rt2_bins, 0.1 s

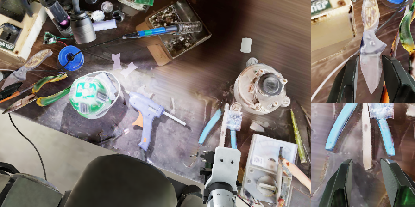R 199 -125 11, 66 16 -73, 23 -97 0, 32. L 178 367 18, 67 -33 -67, -45 -90 0, 28. Camera 111 -7 1017, 14 6 -99, 39 -92 0

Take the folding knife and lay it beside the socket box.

0 128 128 128 128 128 128 255 128 128 128 128 128 128 122
